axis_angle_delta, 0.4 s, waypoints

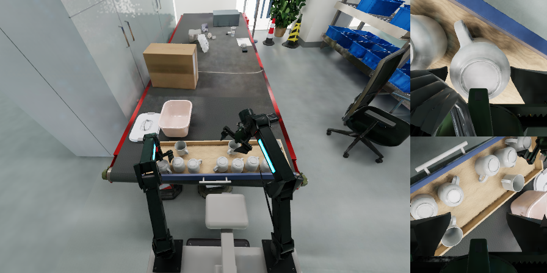R 428 -46 293, 18 48 -86, 40 76 51, 88. L 447 352 63, -7 -4 -100, -49 87 0, 88. Camera -66 53 959, 64 3 -77, 1 -100 -3

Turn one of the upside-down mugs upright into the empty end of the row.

right position: 0.0 0.0 0.0
left position: -0.1 0.0 -0.2; rotation: -0.09 0.70 0.71 0.2; gripper: 4.7
